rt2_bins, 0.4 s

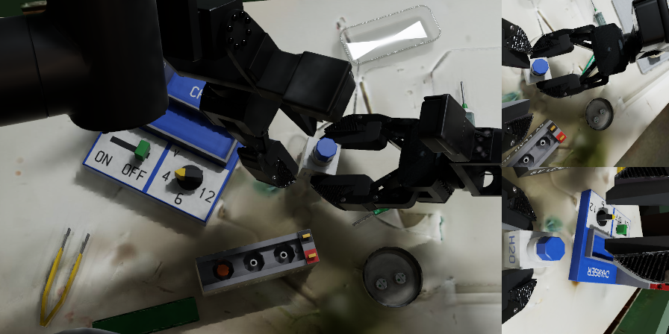R 415 -156 26, 20 79 -58, 97 -24 1, 42. L 397 -112 127, -14 -50 -86, -89 43 -11, 38. Camera 139 7 857, 31 -8 -95, -2 -100 8

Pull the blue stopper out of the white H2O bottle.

0 128 128 128 128 128 128 159 135 111 126 121 143 147 133
